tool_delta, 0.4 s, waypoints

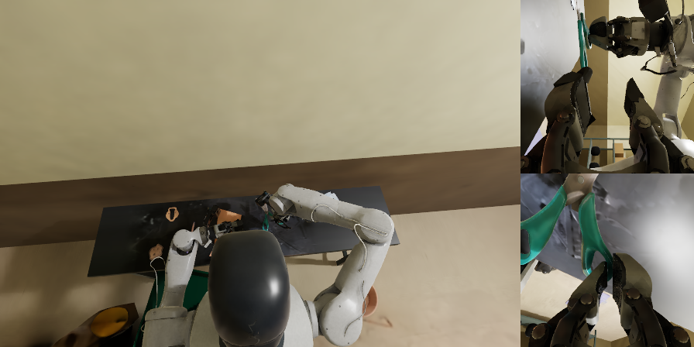R 88 1086 343, 0 100 -1, 70 0 71, 5. L -94 1050 309, 95 0 30, -1 -100 2, 30. Camera 1182, -1 88 47, 100 1 0

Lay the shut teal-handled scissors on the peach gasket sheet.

R519474478500501508495 L500499508499498500499
